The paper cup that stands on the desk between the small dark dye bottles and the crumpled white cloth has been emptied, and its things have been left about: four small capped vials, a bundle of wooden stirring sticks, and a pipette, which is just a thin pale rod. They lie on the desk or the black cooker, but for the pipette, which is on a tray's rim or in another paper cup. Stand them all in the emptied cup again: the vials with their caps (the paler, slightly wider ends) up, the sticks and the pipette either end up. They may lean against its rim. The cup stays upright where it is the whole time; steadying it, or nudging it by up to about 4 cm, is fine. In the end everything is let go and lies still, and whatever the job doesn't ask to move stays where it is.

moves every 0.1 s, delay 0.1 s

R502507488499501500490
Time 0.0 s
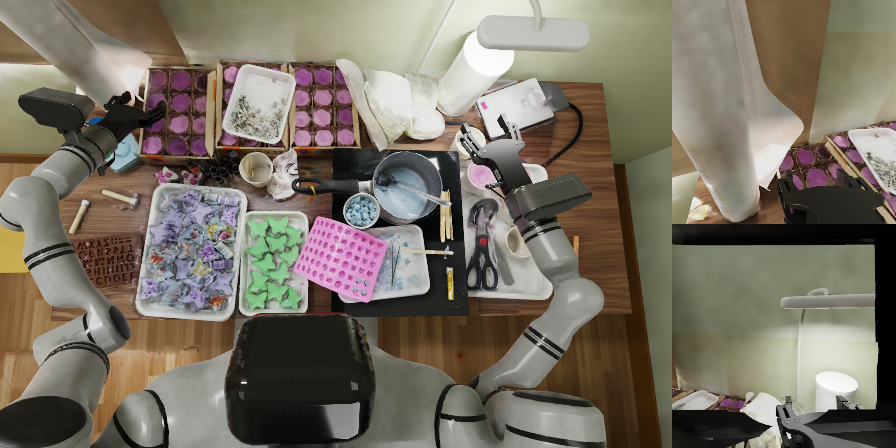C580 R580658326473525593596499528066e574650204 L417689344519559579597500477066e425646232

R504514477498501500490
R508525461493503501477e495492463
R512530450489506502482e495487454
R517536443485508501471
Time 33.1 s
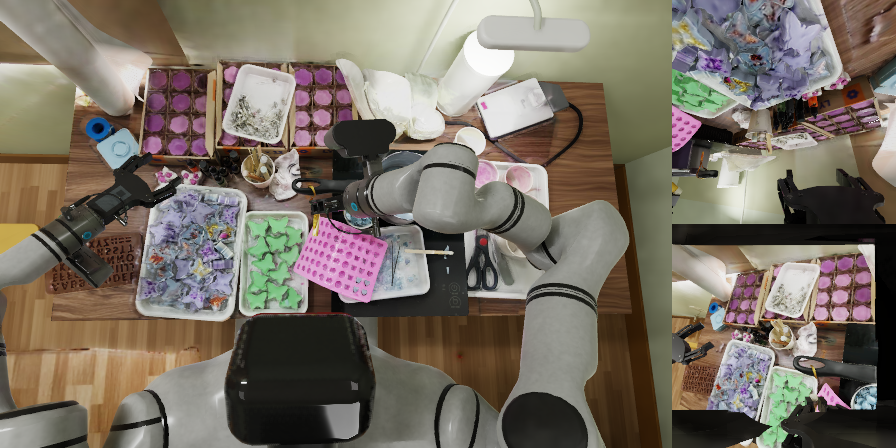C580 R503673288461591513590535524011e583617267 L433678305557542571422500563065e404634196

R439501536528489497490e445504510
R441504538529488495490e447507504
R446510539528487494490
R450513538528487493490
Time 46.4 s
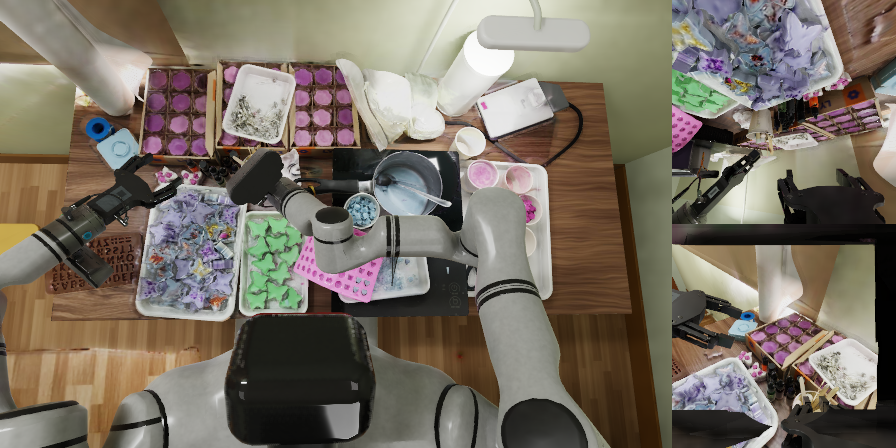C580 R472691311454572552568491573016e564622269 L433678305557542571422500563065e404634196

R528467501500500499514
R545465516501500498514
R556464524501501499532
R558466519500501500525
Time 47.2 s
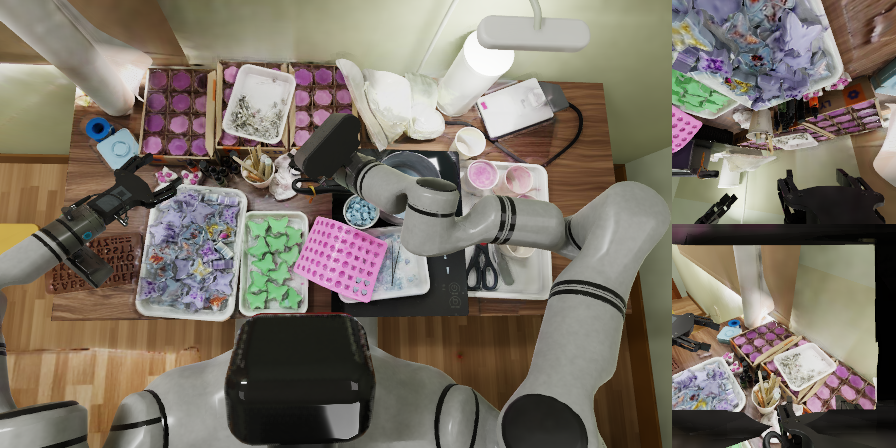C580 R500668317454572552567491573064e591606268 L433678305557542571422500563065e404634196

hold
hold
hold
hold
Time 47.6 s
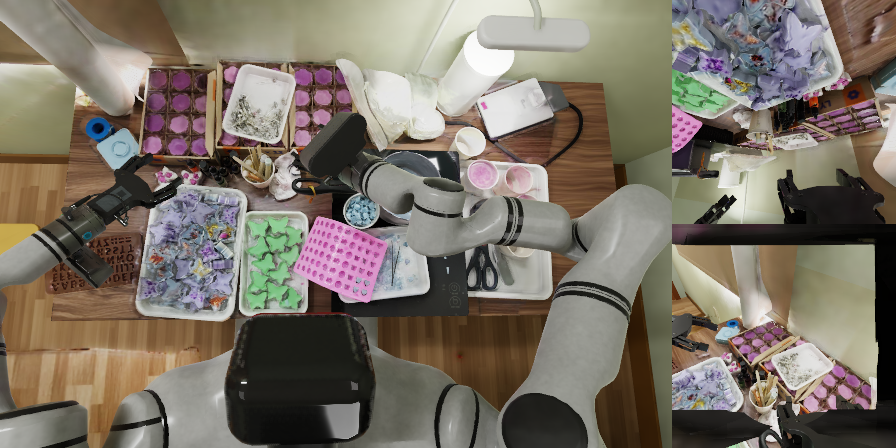C580 R501668317454572552568491573065e592606267 L433678305557542571422500563065e404634196

hold
hold
hold
hold
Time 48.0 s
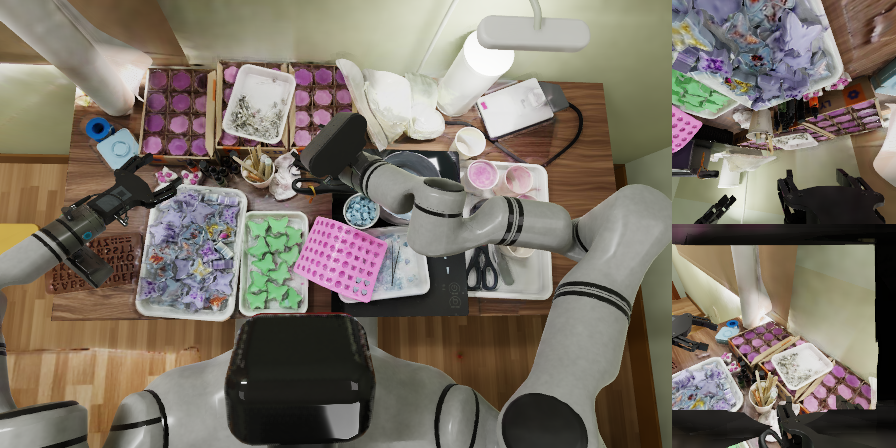C580 R501668317454572552568491573065e592606267 L433678305557542571422500563065e404634196

hold
hold
hold
hold
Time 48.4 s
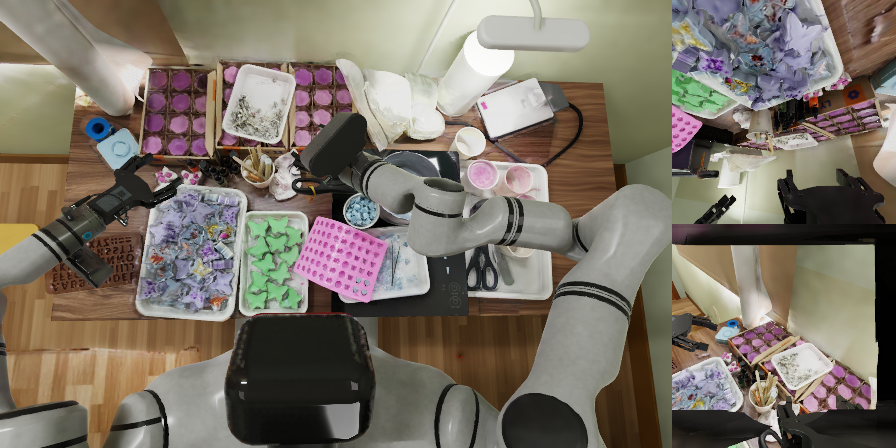C580 R501668317454572552568491573065e592606267 L433678305557542571422500563065e404634196

hold
hold
hold
hold
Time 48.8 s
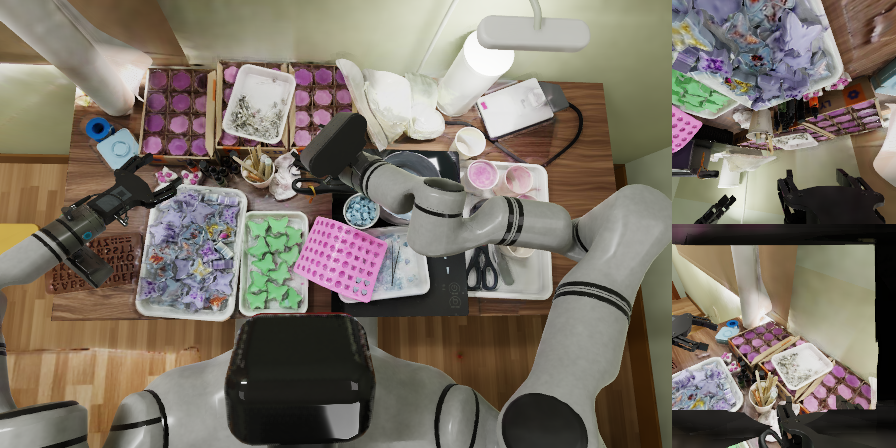C580 R501668317454572552568491573065e592606267 L433678305557542571422500563065e404634196

done
